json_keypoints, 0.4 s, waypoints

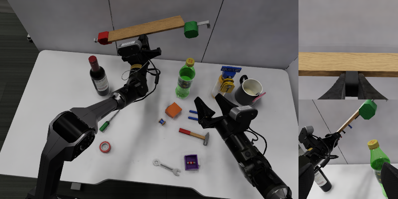R 336 -145 312, 85 52 -6, 45 -79 -42, 78. L 583 85 265, 100 1 -3, 2 -93 37, 14. Camera -4 -7 938, 46 5 -89, 12 -99 0
{"right": {"points": [233.8, -207.2, 320.0, 314.2, -106.3, 332.8, 358.2, -183.9, 291.9]}, "left": {"points": [463.2, 83.6, 267.7, 583.5, 69.3, 271.0, 582.8, 100.9, 258.3]}}

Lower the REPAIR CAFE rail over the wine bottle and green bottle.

{"right": {"points": [274.5, -171.0, 287.1, 341.1, -63.8, 316.7, 393.2, -125.8, 260.9]}, "left": {"points": [435.8, 98.8, 342.4, 552.4, 69.6, 336.6, 554.1, 85.4, 324.5]}}
